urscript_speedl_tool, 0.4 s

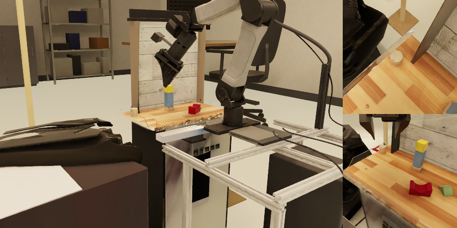R -12 193 1197, -60 79 11, 17 -1 99, 55. Camera 324, 0 25 97, 100 -1 0

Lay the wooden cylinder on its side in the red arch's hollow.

speedl(in_tool([0.030, -0.040, 0.044, 0.32, -0.43, -0.61]), a=5)
rq_move(67)
